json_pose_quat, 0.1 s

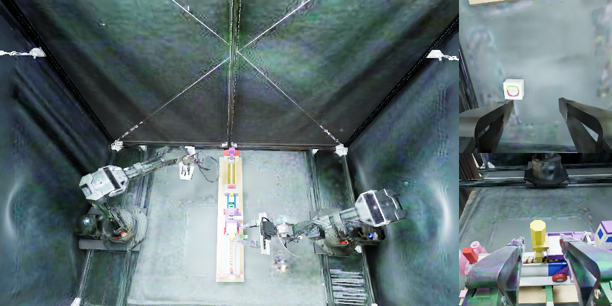R -43 -55 180, -3 96 -28, 100 4 0, 38. L 261 195 98, 10 0 -100, -99 6 -10, 56. Camera -208 17 1216, 45 -1 -89, 2 -100 2
{"right": {"position": [-0.043, -0.055, 0.180], "rotation": [0.431, -0.555, -0.576, -0.417], "gripper": 0.038}, "left": {"position": [0.261, 0.195, 0.098], "rotation": [0.034, -0.685, 0.727, -0.033], "gripper": 0.056}}

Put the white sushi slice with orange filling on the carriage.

{"left": {"position": [0.282, 0.200, 0.086], "rotation": [0.024, -0.689, 0.724, -0.024], "gripper": 0.057}}
